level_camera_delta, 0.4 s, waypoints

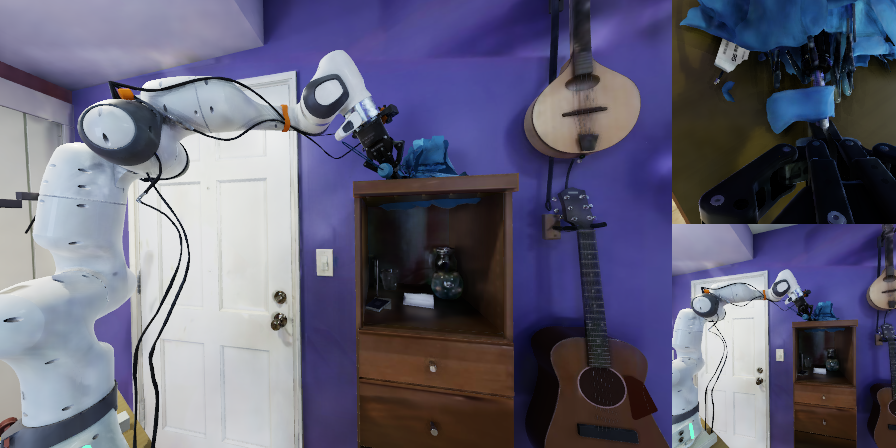R 175 -128 620, 53 81 24, 71 -26 -65, 7. Camera 289, 0 1 100, 100 1 0

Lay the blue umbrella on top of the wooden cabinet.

R500509498499501502493
